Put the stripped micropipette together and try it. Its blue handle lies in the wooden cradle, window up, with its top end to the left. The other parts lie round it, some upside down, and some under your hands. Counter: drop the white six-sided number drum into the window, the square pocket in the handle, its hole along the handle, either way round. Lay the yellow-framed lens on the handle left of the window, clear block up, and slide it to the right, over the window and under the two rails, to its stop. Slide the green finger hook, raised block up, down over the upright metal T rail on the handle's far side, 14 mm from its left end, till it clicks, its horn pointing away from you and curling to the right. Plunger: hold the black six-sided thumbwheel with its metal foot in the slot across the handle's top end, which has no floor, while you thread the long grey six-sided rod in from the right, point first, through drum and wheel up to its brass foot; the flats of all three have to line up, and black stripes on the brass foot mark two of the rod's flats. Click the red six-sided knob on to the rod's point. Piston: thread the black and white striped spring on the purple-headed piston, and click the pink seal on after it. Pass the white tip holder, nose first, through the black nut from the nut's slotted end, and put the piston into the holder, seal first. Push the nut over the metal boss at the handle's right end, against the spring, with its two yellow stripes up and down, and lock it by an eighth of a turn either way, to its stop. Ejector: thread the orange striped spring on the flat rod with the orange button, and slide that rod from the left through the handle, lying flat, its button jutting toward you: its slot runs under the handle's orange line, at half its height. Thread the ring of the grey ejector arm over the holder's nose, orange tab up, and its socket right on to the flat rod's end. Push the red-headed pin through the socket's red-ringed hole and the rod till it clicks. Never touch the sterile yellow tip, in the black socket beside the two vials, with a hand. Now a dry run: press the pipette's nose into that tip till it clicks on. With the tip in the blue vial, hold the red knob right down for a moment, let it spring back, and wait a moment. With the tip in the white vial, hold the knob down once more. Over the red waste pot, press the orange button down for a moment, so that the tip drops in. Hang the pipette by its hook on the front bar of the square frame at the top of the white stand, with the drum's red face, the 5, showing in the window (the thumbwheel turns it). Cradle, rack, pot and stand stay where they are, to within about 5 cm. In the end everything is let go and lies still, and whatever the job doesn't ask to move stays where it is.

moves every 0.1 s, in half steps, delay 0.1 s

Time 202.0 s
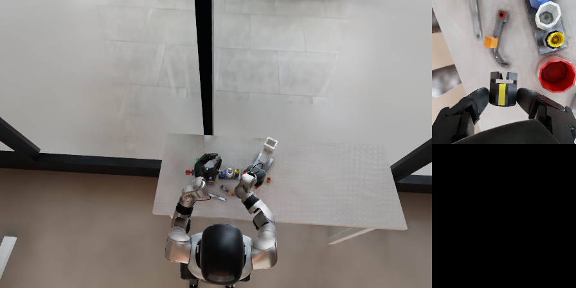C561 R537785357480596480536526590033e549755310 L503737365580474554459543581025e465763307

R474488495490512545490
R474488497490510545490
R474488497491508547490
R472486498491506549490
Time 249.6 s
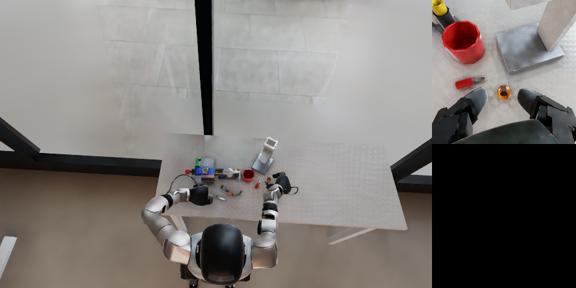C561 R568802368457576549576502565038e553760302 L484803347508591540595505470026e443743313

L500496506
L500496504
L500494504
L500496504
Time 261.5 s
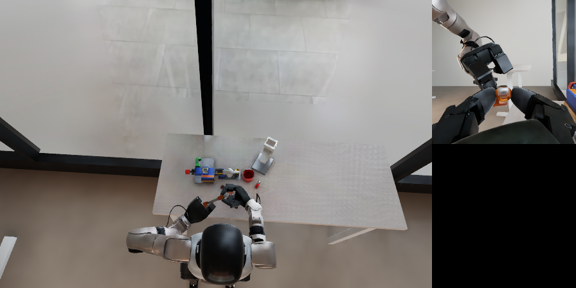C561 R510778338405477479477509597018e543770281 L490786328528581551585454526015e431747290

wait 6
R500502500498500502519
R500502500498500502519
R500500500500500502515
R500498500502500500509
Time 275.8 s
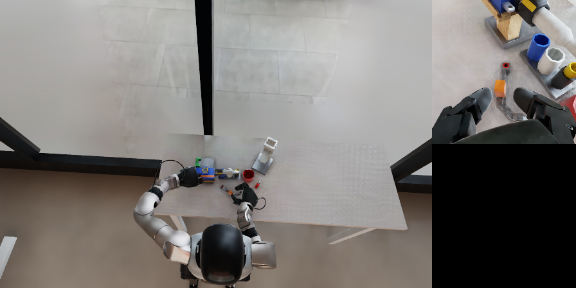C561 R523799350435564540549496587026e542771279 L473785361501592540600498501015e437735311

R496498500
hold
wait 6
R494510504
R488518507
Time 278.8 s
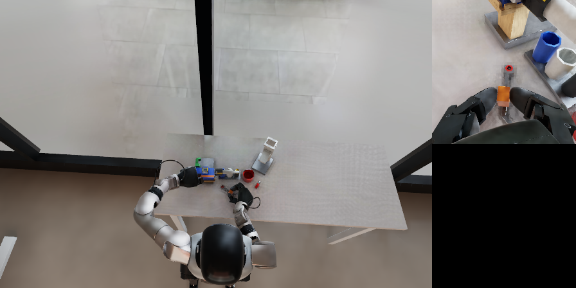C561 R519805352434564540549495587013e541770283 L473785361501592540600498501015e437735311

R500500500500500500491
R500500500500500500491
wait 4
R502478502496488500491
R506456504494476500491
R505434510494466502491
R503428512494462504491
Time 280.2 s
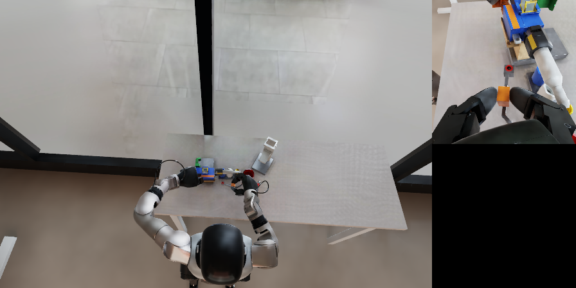C561 R522786356425566509513502599013e555765293 L473785361501592540600498501015e437735311

R512460527492470506491
R505480522494482504491
R499492518496488504491
R501492522498490502491
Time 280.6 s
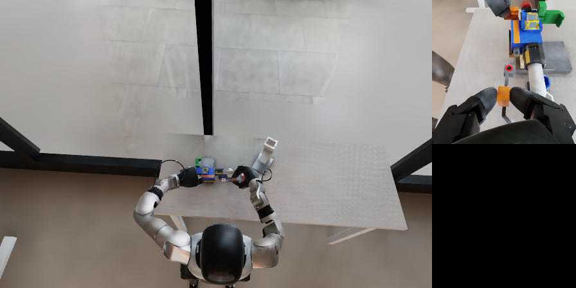C561 R522782360423564494497506600013e558760300 L473785361501592540600498501015e437735311

R501492520500490502491
R503492518500492502491
R505492512
R507492510
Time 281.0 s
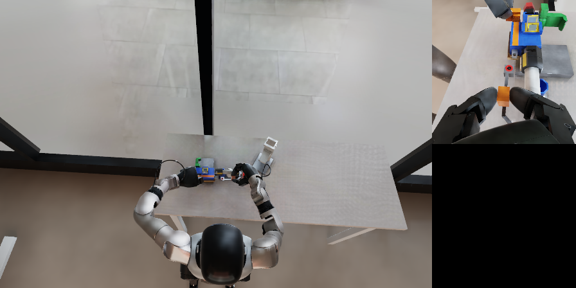C561 R522782361424564489491508599013e558758303 L473785361501592540600498501015e437735311

R506490508
R506490508
R506488508
R506488508
R506490508
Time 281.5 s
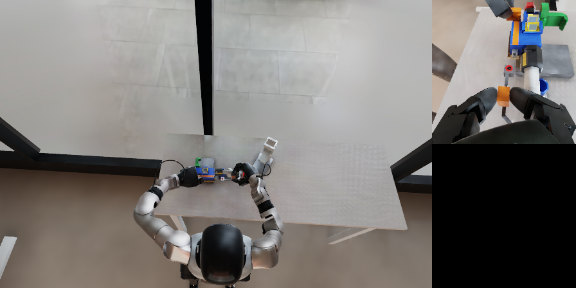C561 R522782362424564488491508599013e558758303 L473785361501592540600498501015e437735311

R504494506
R502496504
hold
hold
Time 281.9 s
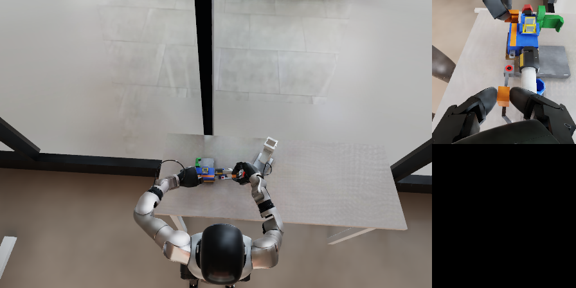C561 R522781362423563489491507599013e558757303 L473785361501592540600498501015e437735311

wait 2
R498502502
R494502504
R490504505
R488502503
R488502501
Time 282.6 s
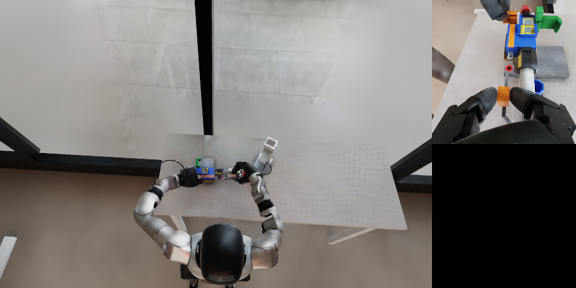C561 R522781363423563489492507599013e557757304 L473785361501592540600498501015e437735311

R486502501
R484502501
R484502501
R490504499
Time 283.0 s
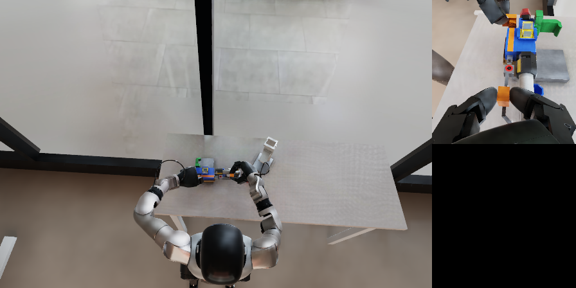C561 R519781363422562489491507599013e556757304 L473785361501592540600498501015e437735311

R496504498
hold
hold
hold
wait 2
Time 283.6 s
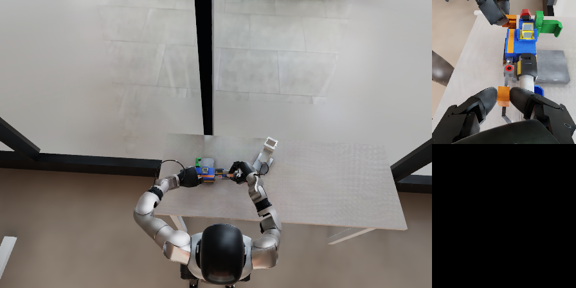C561 R519781363423562489492507599013e556757305 L473785361501592540600498501015e437735311

hold
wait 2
R498502500
R496504500
R496504500
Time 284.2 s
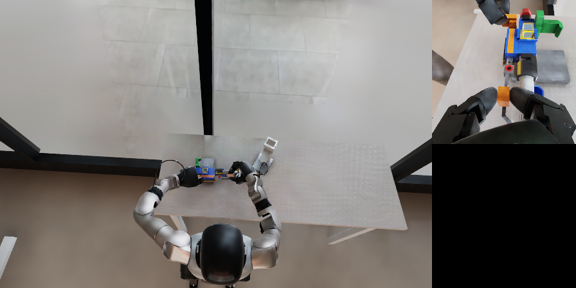C561 R518781363423563489491507599013e556757305 L473785361501592540600498501015e437735311

R496502500
R496500500
R494500500
R494500500
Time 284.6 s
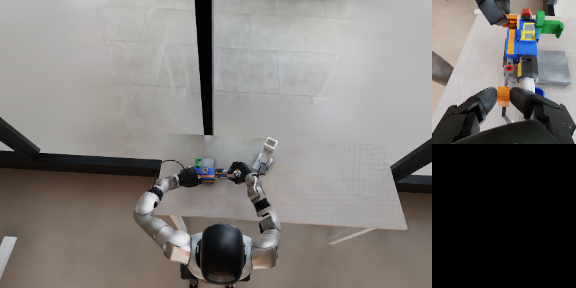C561 R518782363423563489491507599013e555758305 L473785361501592540600498501015e437735311

R492498500
R494498500
R494498500
R494498500
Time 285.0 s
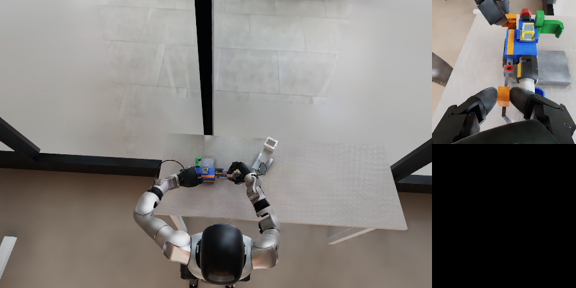C561 R517782363423563489492507599013e555758305 L472785361501592540600498502015e437735311

R494498500
R496498500
R496498500
R496498500
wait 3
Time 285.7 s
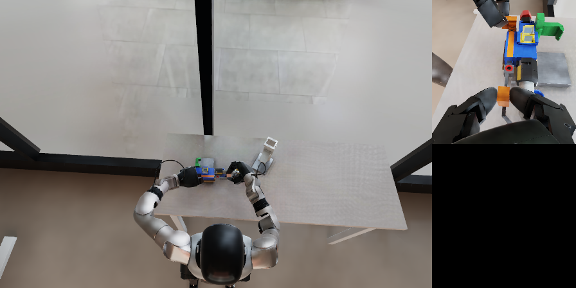C561 R516781363423563489491507599013e554758305 L473785361501592540600498501015e437735311

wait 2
R500500500
R496500500 L500500502
R494500500 L502500502
R492500500
R492500500
R492500500
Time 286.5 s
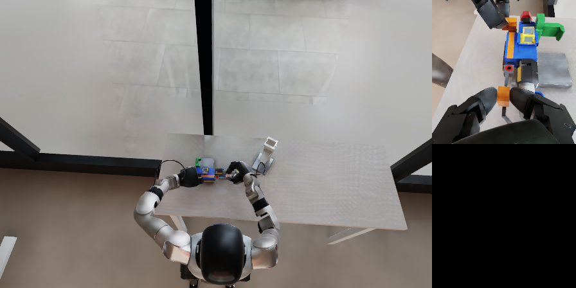C561 R516781363423563489491507599013e554758305 L473785361502592539600498501015e437735311

R494500500
hold
hold
hold
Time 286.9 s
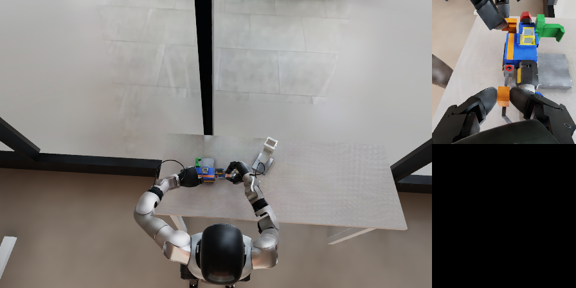C561 R515781363423563489492507599013e553758305 L473785361501592539600498501015e437735311

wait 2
R498500500502500500519
R498500500502500500519
R498500500502500500515
R502500500500502500509
R504500500500502500507
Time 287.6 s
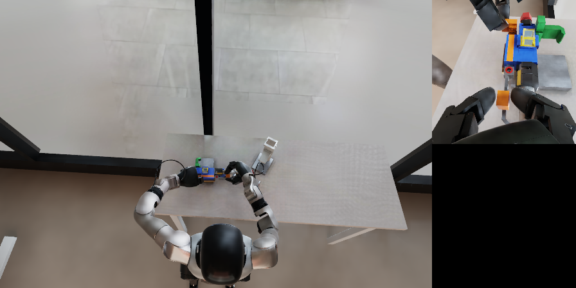C561 R514781363423563489491506599019e553758305 L473785361501592540600498501015e437735311

R504502500500500500506
R504502500500500500506
R504502500500500500505
R508492500500502500505
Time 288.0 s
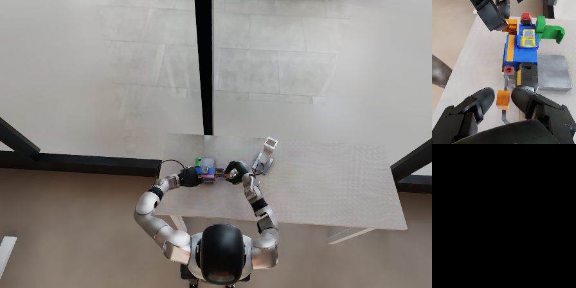C561 R514781363423563489491506599021e554758305 L473785361501592540600498501015e437735311

R512484501500502500505
R518470503500500500505
R520460503498500502505
R522462501507494490500
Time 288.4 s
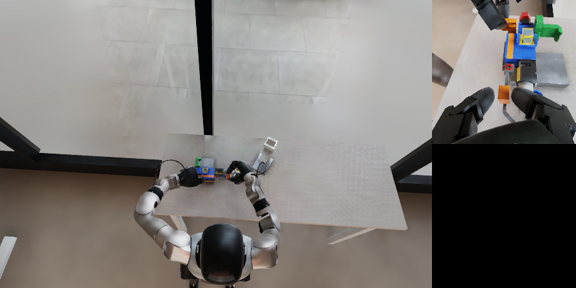C561 R517779363424564490492506600021e555757305 L473785361501592540600498501015e437735311

R522470499515488479500
R524490497520484469500
R522502497522484465500
R522510495522484465500
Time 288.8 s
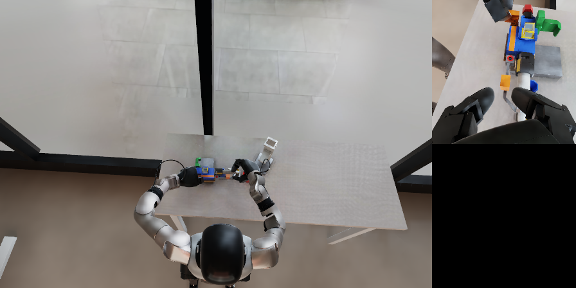C561 R522775363433574491487500599021e560755305 L473785361501592540600498501015e437735311

R524516493522484465500
R526520493522484465500
R524520495524484465500
R524520495524484465500
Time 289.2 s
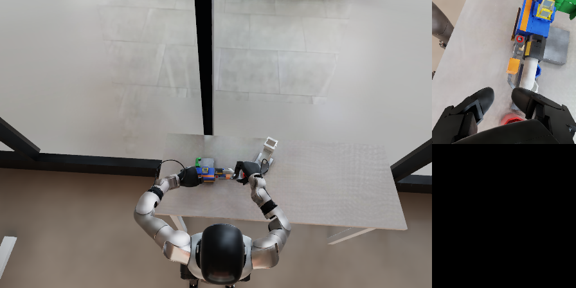C561 R527779362454589497475490596021e564754303 L473785361501592540600498501015e437735311

R524520495524484465500
R524520495522486465500
R524522495522486465500
R524522495522486463500
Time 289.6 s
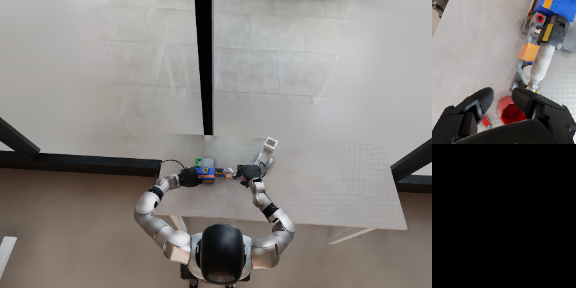C561 R532784360473596506464484592021e567753300 L473785361501592540600498501015e437735311

R526522495524486463500
R526522497524486465500
R526522497524486465500
R526524497522486463500
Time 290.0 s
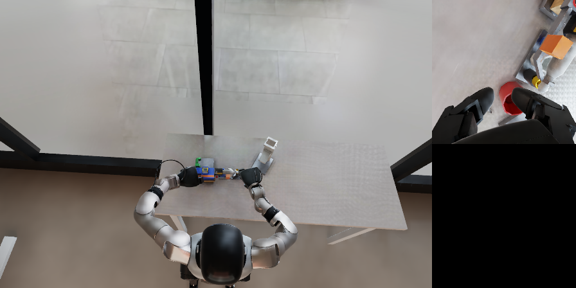C561 R535788359491598516453481586021e569753298 L473785361501592540600498501015e437735311

R530526494522486463500
R532524496522488463500
R532524496522488463500
R530524496522488463500
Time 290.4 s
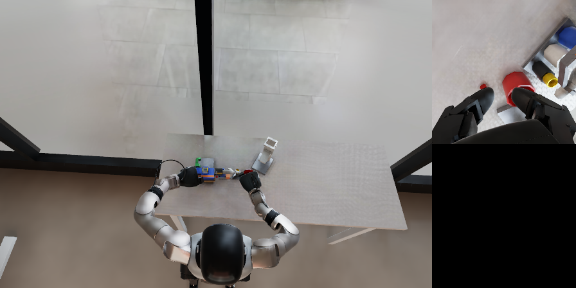C561 R539793358511595531439482577021e570754296 L473785361501592540600498501015e437735311

R532526496524488463500
R532526498524488463500
R532526498522488463500
R530526498522486463500
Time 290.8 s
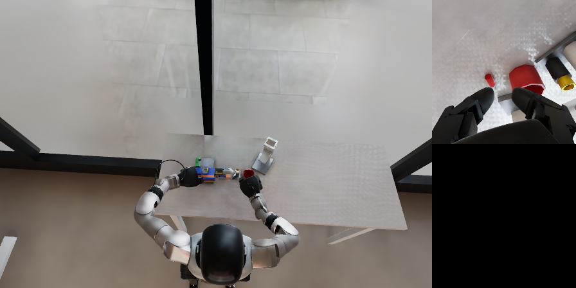C561 R544797357525587543431485570021e570755295 L473785361501592540600498501015e437735311

R530528496522488463500
R522520499515492475500
R522518499513494477500
R520518499513494477500
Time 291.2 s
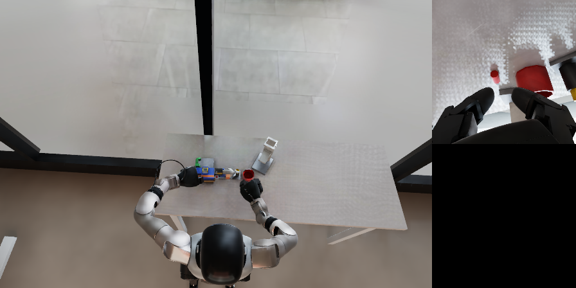C561 R547801357536575556423491563021e568757294 L473785361501592540600498501015e437735311

R522520499513494475500
R518514499509496483500
R516512501507496486500
R514514501509496483500
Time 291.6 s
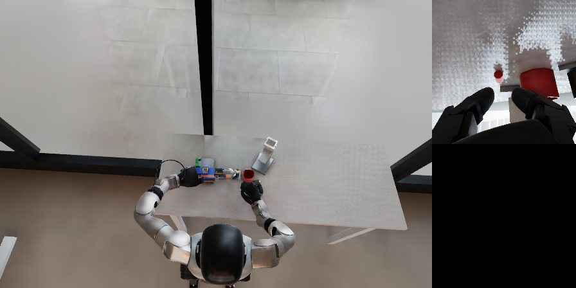C561 R549803357541567562419495559021e566758294 L473785361501592540600498501015e437735311

R516518501509496479500
R518516503511496479500
R516512501507498486500
R514506501504500492500
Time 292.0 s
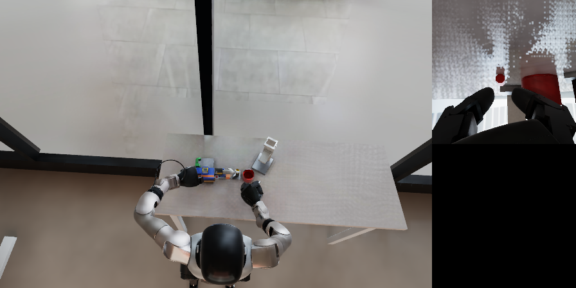C561 R550806358545559567417499556021e563760294 L473785361501592540600498501015e437735311

R510502499
R506502500
R506502500
R506502500
R504502500
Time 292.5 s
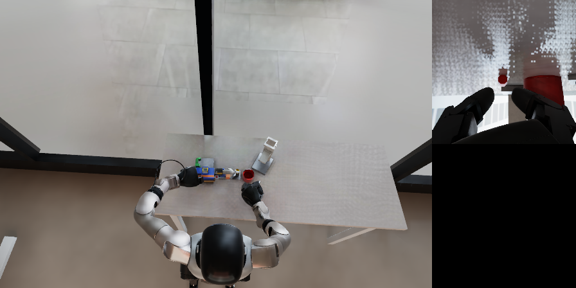C561 R551806358545559567417500556021e563760295 L473785361501592540600498501015e437735311

hold
hold
hold
hold
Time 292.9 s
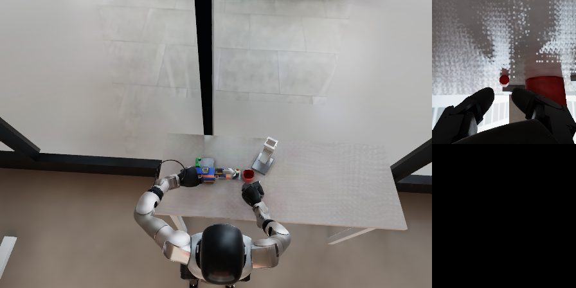C561 R552806358546558567417501556021e562760295 L473785361501592540600498501015e437735311

R502508504
R504514508
R511516509
R514512507
R514512505
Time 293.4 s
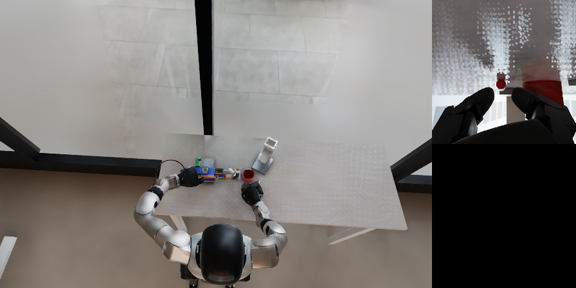C561 R551808359545558568416501555021e559761296 L473785361501592540600498501015e437735311

R510514505
R510512505
R512510505
R510508503
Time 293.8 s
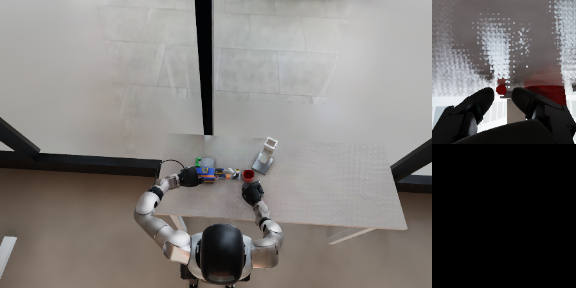C561 R552810360545557568417501555021e556762297 L473785361501592540600498501015e437735311

R506506502498502500476
R506504500498502500476
R504502500498502502487
R504502500500502500494
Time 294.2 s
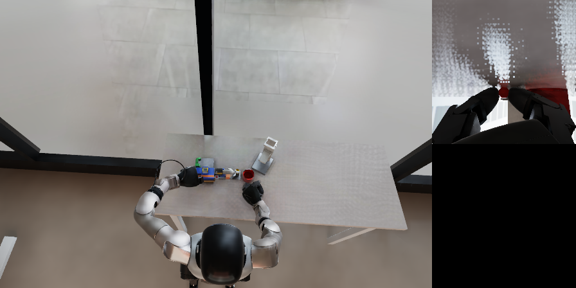C561 R553811360546558568417501555011e555763297 L473785361501592540600498501015e437735311

R504502500500502500494
R504500500500502500494
hold
hold
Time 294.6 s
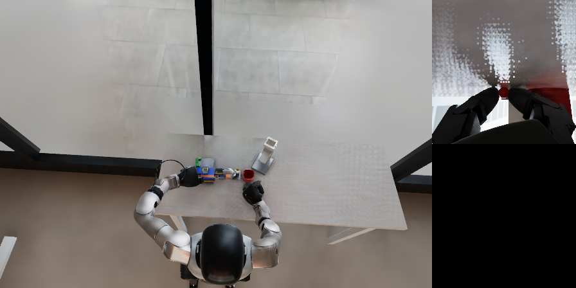C561 R553811360546558568417501556011e555762297 L473785361501592540600498501015e437735311

hold
hold
R493482488491502511494
R489464479483506519494
R468452466477502527494
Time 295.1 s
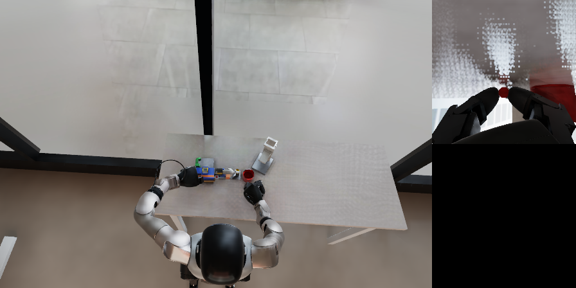C561 R555809360547561564419501559011e559761296 L473785361501592540600498501015e437735311

R436452461476500535494
R442452459474502535494
R446450461474504535494
R448448465474506535494
